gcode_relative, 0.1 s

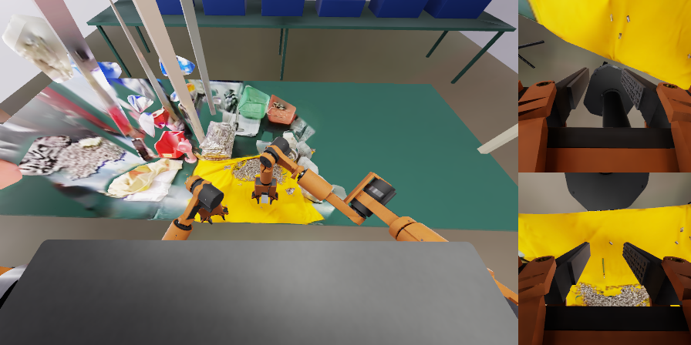R 384 -26 114, 0 0 -100, 7 100 0, 48. L 301 183 110, 0 0 -100, 33 -94 0, 48. Base. Camera 60 -1 878, 54 0 -84, 0 -100 0

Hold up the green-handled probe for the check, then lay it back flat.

T1 G91 G1 X0.0 Y0.0 Z0.0 A0.0 B0.0 C0.0 S49.8
T2 G91 G1 X0.0 Y0.0 Z0.0 A0.0 B0.0 C0.0 S50.0
M100 (base) 4.9 -0.4 0.0
